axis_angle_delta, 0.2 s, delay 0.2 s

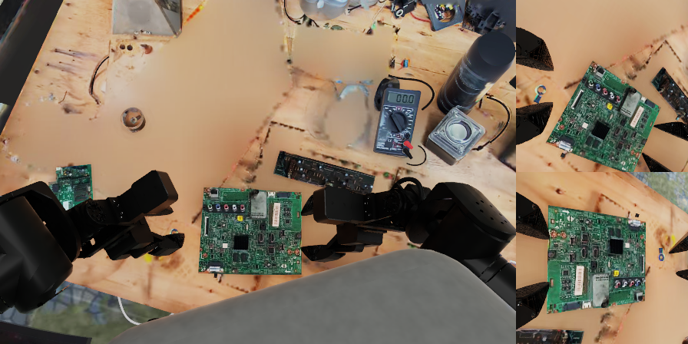R 306 -74 11, 3 55 -84, 100 -5 1, 56. L 321 155 44, 19 -42 -89, -91 -42 1, 41. Camera 149 16 964, 27 -1 -96, -3 -100 0

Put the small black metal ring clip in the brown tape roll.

right rotation: -0.57 0.37 -0.73 0.2; gripper: 5.6
left position: 0.0 0.5 -0.3; rotation: 0.98 0.21 -0.02 0.5; gripper: 4.2
